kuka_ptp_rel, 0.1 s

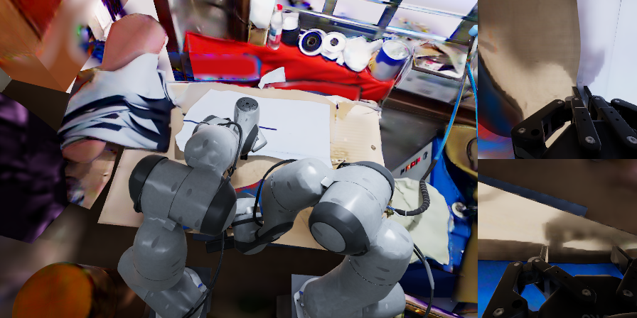R joints 9 22 44 -145 -59 157 91, 239 135 17, 14 3 -99, -27 96 0, 88. L joints -33 18 13 -125 -7 143 79, 524 52 88, 0 -1 -100, 100 -5 0, 9. Camera -25 55 1163, 44 2 -90, 7 -100 1

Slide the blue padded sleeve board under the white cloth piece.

R: PTP_REL {A1 0.71, A2 0.32, A3 -1.06, A4 0.76, A5 -0.69, A6 -0.14, A7 1.92}
L: PTP_REL {A1 0.01, A2 -0.52, A3 0.11, A4 0.47, A5 0.27, A6 -0.99, A7 -0.11}
L: GRIP(0.2)
